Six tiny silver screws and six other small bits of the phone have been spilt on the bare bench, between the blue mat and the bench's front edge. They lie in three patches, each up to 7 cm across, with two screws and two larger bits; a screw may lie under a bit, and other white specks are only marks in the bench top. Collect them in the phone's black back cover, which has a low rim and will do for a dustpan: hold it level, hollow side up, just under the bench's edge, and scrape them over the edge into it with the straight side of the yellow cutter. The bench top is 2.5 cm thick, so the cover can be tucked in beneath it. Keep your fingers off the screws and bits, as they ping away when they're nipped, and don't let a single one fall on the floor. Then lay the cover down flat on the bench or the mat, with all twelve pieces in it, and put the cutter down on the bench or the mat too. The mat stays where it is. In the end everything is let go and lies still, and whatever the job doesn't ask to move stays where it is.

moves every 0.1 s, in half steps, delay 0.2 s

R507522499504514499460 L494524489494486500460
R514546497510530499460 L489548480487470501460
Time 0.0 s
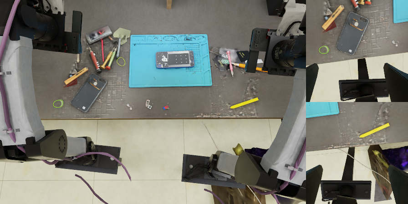C575 R570643313505587548599501488087 L436642329506589546599501486087

R517558489513542499475 L483562471484458501460
R520556480514548497500 L481554466489450503476
R521554482514552495500 L481550463492448500485
R526558483513554496500 L481550466492446500500
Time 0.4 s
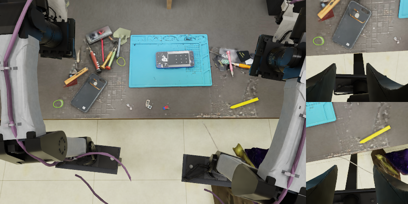C575 R572653314513584552596502474046 L434654326500594534600500500027

R524560485511554494500 L481552466490444498500
R524560485513554493500 L478556469490442498500
R523558486513554490500 L475556469492442497500
R526556486514556489500 L476554467492442497500
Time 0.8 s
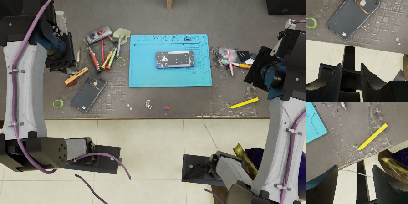C575 R575666312530580552586502448046 L431667320493597521596501527025

R527556488513556487500 L476554467493444496500
R528558486513556487500 L478556469493444496500
R528558486514556486500 L481560469493444493500
R530560485514558483500 L481562469493446493500
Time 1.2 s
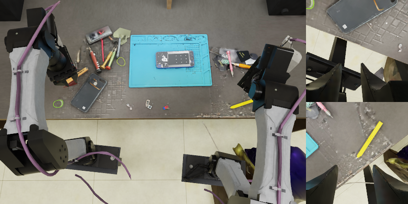C575 R578676311544577547573501431046 L428677315491599511587502548025

R528560486514556483500 L482564470494446491500
R528562486513556482500 L485566473496448490500
R524546490509544486500 L492546480497462491500
R521548490509540486500 L495548483499466490500
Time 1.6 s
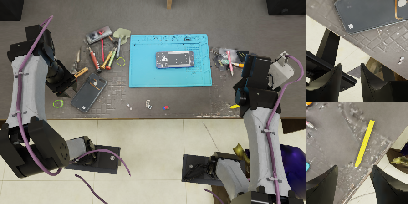C575 R580688310559571538554501416046 L424690309493600502572504569025

R518546496512536486500 L496552490500468492500
R514552492507532487500 L496558484497470491500
R513538490506526489500 L500542489497476491500
R510526496506518489500 L500536494499482493500
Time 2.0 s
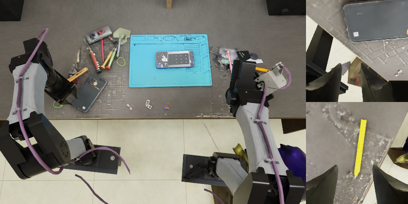C575 R582698308567568529539500408046 L423699306496600499561503579025

R507522499507512490500 L500532500500488494500
R506524497503508492500 L503532500499490496500
R503520494502508493500 L501528499500492497500
R503516497502506493500 L500522500500492497500
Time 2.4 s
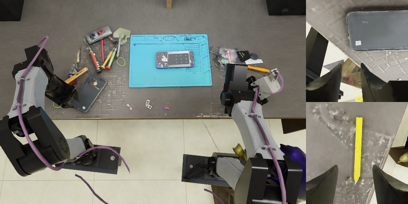C575 R582703308570567526534501406046 L423705305498600498557503582025

R504512499503506494500 L500520500500492497500
R504512499503504494500 L501520501500492497500
R503514497502504493500 L503518500500492497500
R503514497502504493500 L500516500500494497500
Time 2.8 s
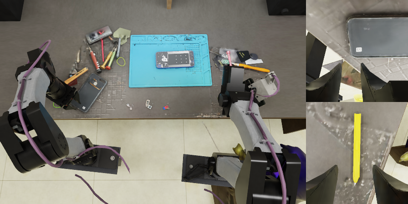C575 R582706308570566525532502405046 L423708305499600497556503583025

R506508497502504493500 L500512500501494499500
R506500497502504493500 L501506501501494499500
R506496500500504494500 L501504501501494499500
R506496500500502494500 L500502503501494499500
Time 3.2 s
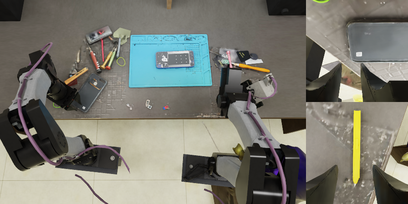C575 R582708307571566525532502405046 L423710304499600497555503583025

R506496500500502494500 L500502503501494499500
R506494500502502493500
R506494500
R503496500
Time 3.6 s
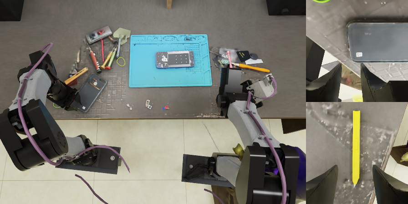C575 R582708307572565524531501405046 L423710304499600497554503584025

hold
hold
hold
hold
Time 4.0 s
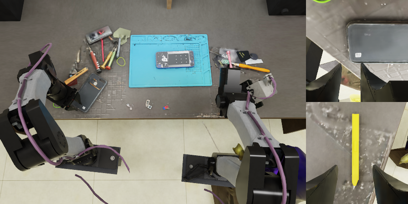C575 R583708307573564524531501405046 L423710305500600498553502585025

R493516498 L499510499
R489526497 L499518499
R487534493 L499522496
R490526493 L501516496
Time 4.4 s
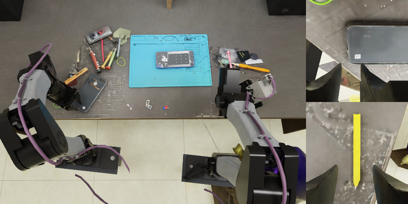C575 R582710308573563525531502405046 L423712305499600498553502585025

R494522494 L500514497
R496518496 L499512499500504500500
R496518496 L500512497
R496518496 L500510497
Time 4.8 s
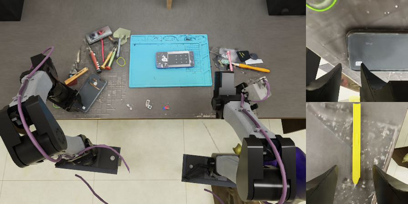C575 R580714307573564525531502405046 L423715305500600498552502585025

R497518497 L500510497
R497516497 L499510499
R499510496 L499506499
R499506496 L500504497
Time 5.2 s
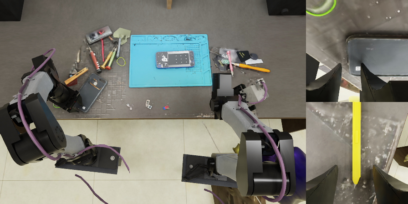C575 R580716307573564525531502405046 L423716304500600498552502585025

L500504497
L500504497
L500504497
L500504497
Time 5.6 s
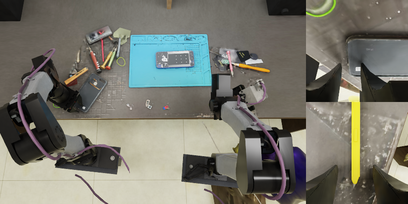C575 R580717306573564525531502405046 L423716304500600498553502585025

L500504497
L500504497
L500504497
L500504497
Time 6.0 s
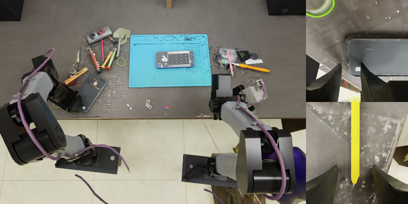C575 R580717306573564524531501405046 L423716304500600498553501585025

hold
hold
L501502499
R500500500499502501460 L501502499499500499476
R500500500500502500460 L501502499499500499476
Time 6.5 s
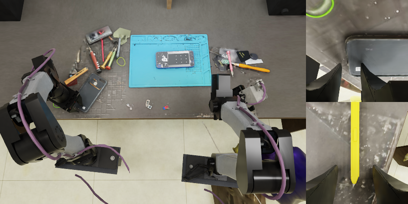C575 R580717306573564524531501405046 L423717304500600499554501584025

R500498503501500501475 L499502493496500501490
R500498503501500501491 L499504493
R500498503500500500491 L497502494
R500498503500500500491 L499502493
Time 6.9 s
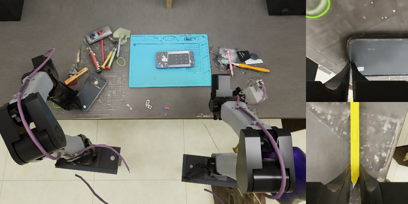C575 R580717306573564524530501405010 L423717305501600499554500584003

R500484503 L499488493
R500470503 L497476494
R501446507 L497454497
R500428520510500502491 L493434504
R500440525513500502491 L486438522510500507498
R500462523510500502491 L481452535517500509498
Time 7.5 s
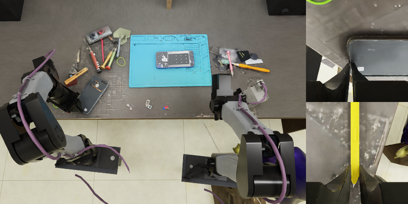C575 R580713303573565521530497405010 L425714300505599491554505584003

R500482514507500502491 L484464529514500509498
R500486514507500502491 L486470522513500507498
R500486514507500502491 L486470522513500507498
R500486514507500502491 L487470521513500507498
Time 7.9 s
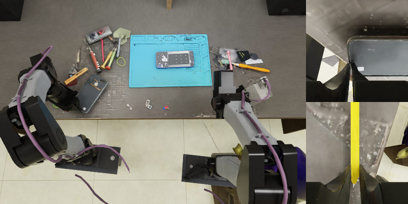C575 R580710304573564522530499405010 L424712302503600494554504584003

R500486514507500502491 L488474520510500507498
R500490511 L491484511504500504498
R498496507 L496494504
R497498503
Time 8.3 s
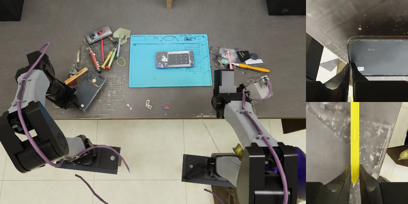C575 R580708306573564524530501405010 L423708305500600499554501584003

hold
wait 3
R490500504499484499491 L514500495500506500498
R480498508499466499491 L526500489500512500498
R472502505496454499491 L538500482500518500498
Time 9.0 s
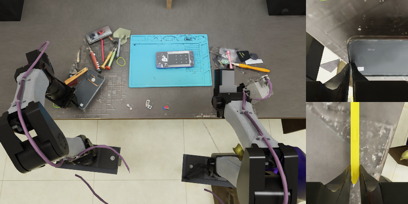C575 R579707307573564526531503405010 L423708305500600498554501584003

R465516490486446497491 L548504475499522499498
R462524487482442496491 L554512464494522497498
R462524490482440496491 L556514460494522497498
R462526490482440496491 L556514460493522498498
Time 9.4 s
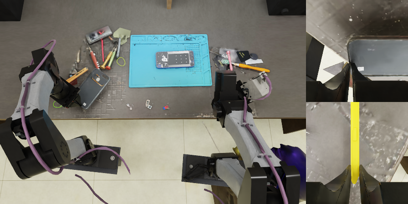C575 R575704312565561546551509415010 L428706304499600502562500578003

R459528490482438496491 L554514461493522498498
R458528491482438496491 L553514460493520498498
R456528492485436496491 L551514458493518498498
R458528494486438497491 L551514458493518498498
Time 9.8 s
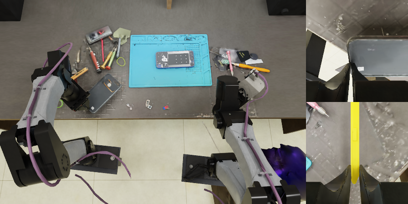C575 R569703313549560563575506435010 L437706301499600502574500568003

R456530492486436497491 L550516460493518498498
R458530494486438497491 L549516458493518498498
R456530495489438497491 L547516457492516500498
R453530495490436498491 L547514457492516500498
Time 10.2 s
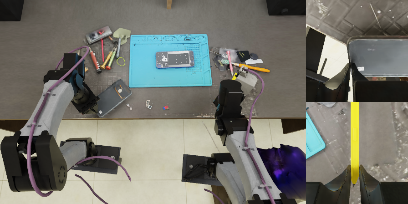C575 R564703315533561572590504456010 L444706298499600502581499559003

R452530494490436498491 L547516457492516500498
R451528495490436498491 L546516458492516500498
R451526495493436498491 L544516457493516501498
R451526495494436500491 L543514455493516501498
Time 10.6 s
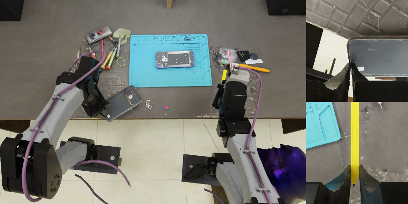C575 R558703316513561578598502482010 L452706295500600502588499548003

R449526496493434501491 L542514457493516501498
R448526495493434501491 L539516457491514503498
R446518499496434501491 L537516458491514503498
R446506505500434503491 L537516461491514503498
